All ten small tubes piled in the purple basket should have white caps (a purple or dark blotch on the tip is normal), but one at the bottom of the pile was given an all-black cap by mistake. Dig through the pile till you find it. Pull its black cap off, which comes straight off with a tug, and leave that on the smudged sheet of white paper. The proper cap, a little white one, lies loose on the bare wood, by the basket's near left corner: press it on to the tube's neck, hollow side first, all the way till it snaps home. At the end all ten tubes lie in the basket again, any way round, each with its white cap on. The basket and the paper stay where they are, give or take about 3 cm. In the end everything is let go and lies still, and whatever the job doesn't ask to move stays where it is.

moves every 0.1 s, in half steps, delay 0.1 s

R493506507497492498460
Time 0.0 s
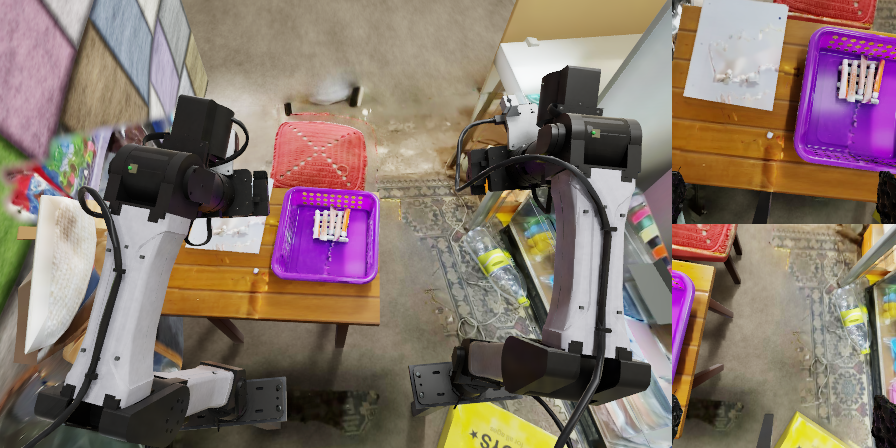C560 R567637352496587550599498511094 L456637339497588547600499508094

R487510518494486494460
R474522531489474491460
R460526541488460485465
R451526545489452484474
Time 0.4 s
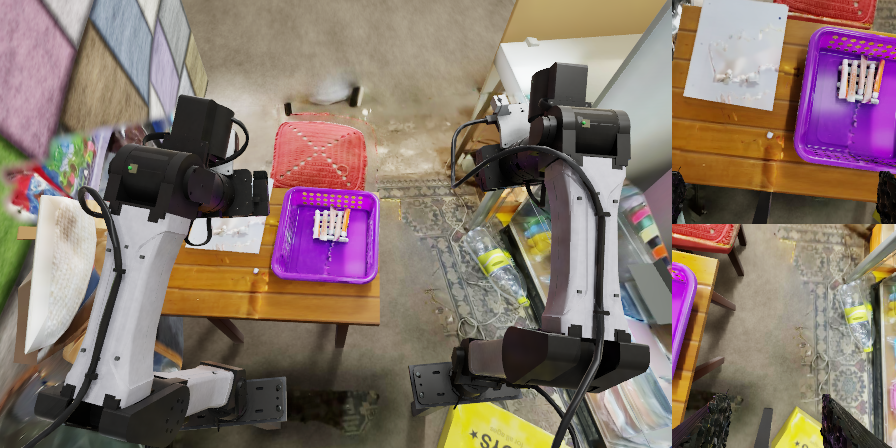C560 R564640356494589545598498517038 L456637339497588547600499508094

R450526542490450482491
R450528540490450482500
R448530539490448482500
R446534537488448481500
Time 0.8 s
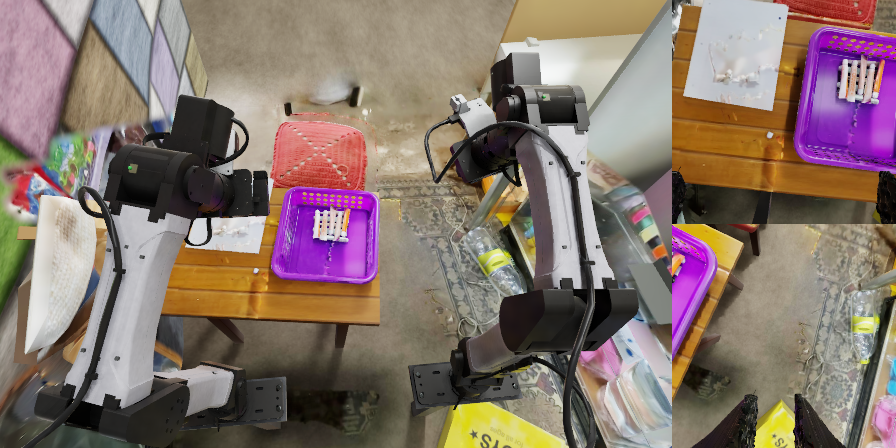C560 R555647363490593536591495540021 L456637339497588547600499508094

R444536534488446481500
R441538527488446481500
R441540523487446483500
R440544517487448483500
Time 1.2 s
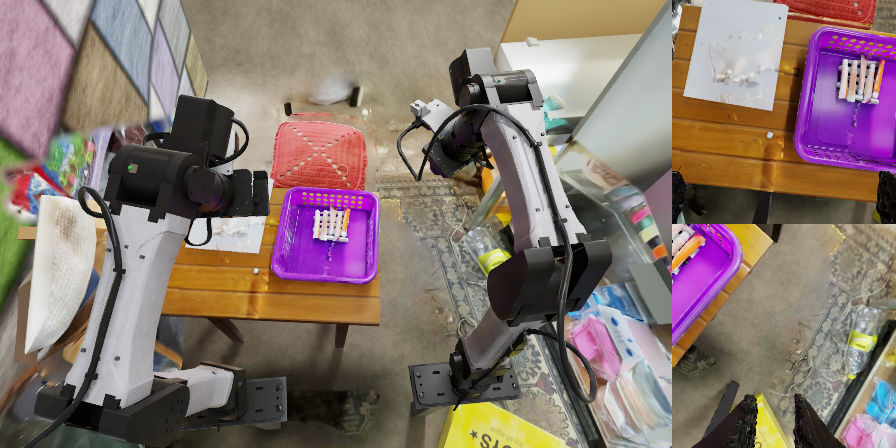C560 R545654369489596527578492562021 L456637339497588547600499508094

R439546514485448482500
R438550509485446482500
R438550506484446483500
R439552500484446483500
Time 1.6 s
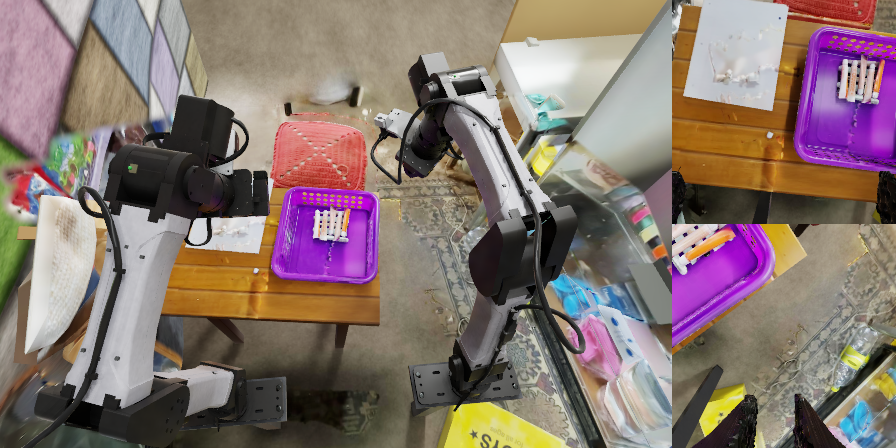C560 R534662373490598518559491580021 L456637339497588547600499508094

R437554499484446483500
R438558495484448483500
R439562493484450483500
R454552491487460487500
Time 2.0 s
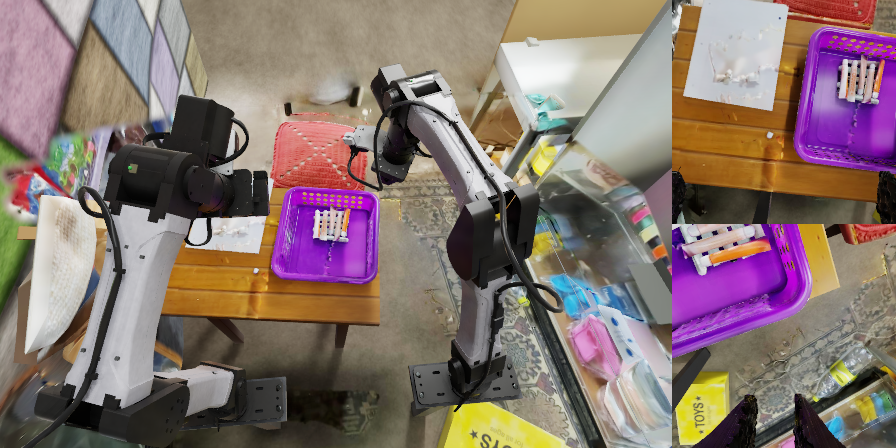C560 R523672375492599510537494593021 L456637339497588547600499508094

R460554492490464489500
R463560496492468490500
R460570496492468490500
R469566493490474489500
